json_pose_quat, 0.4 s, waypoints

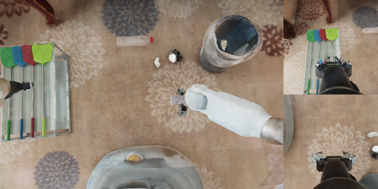R 389 -249 86, 1 6 -100, 100 -1 1, 100. L 483 439 303, 30 10 -95, 5 -99 -9, 20. Camera 309 -32 1063, 14 -2 -99, -4 -100 1
{"right": {"position": [0.389, -0.249, 0.086], "rotation": [0.017, -0.709, -0.705, -0.023], "gripper": 0.100}, "left": {"position": [0.483, 0.439, 0.303], "rotation": [0.047, -0.987, -0.019, -0.150], "gripper": 0.020}}

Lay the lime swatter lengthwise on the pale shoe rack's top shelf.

{"done": true}
